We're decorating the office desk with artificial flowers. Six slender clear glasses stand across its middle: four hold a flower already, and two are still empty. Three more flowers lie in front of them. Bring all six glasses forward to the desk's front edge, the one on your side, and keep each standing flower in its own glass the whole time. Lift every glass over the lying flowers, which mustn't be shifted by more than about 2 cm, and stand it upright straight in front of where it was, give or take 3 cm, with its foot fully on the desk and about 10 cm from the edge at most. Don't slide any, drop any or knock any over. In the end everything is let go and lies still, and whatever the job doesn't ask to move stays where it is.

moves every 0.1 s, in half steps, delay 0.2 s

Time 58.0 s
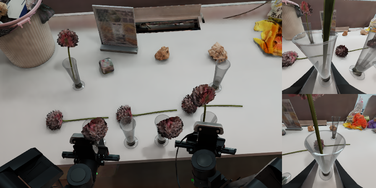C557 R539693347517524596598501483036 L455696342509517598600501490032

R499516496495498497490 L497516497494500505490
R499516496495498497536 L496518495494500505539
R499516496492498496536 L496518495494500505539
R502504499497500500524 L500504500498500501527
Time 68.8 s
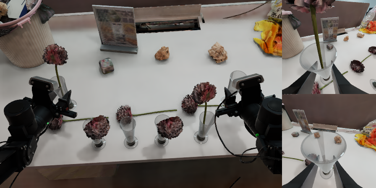C557 R557673364475530592597501526035 L433673365534528590593500464036

R498522443 L503516431
R499530447 L504520432497506503490
R498540450 L503526431497506503490
R498534466497502500490 L504524451496504501490
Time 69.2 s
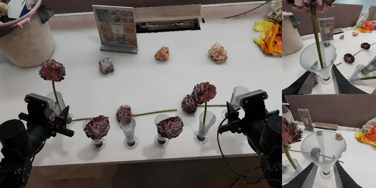C557 R557675354475530592597501526035 L433673353536527589593500462036

R498542478 L504538463496504501490
R501556482 L505552465496506501490
R502564486 L506560475497506503490
R501550494 L505550491
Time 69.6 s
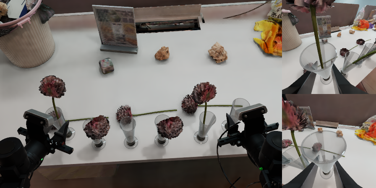C557 R557683347475530592597501526035 L434679342539529587591500459036

R502536499 L503540497501504502490
R500526497 L503526497
R502524496 L502522499
R502526496 L502524499
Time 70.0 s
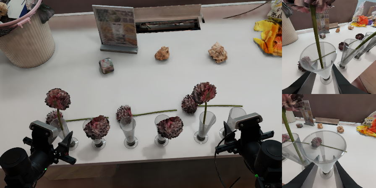C557 R557689346475530592597501526035 L434687340541529587591500458036

R502528496494502499490 L502526499
R502524496 L501522502
R502524496 L501520502
R502526496 L502520499497502503490
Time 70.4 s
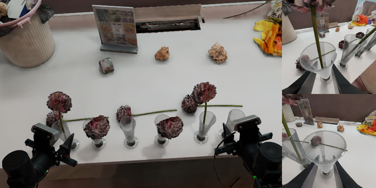C557 R557692346475530592597501526035 L435690340541528587590500457036

R502526496493502498490 L500522497
R502520496493502498490 L502520496
R501520494493502498490 L500518497
R501520494494502499490 L500518497493500503490
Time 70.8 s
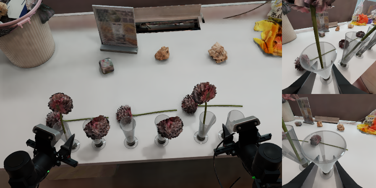C557 R557694347476530592597501525035 L435691341542527587590501457036

R502520493494502499490 L501518494491500502490
R502520493493500501490 L499520496491498502490
R502520493492500499490 L499518496494498502490
R499520493492500499490 L497518497494498502490
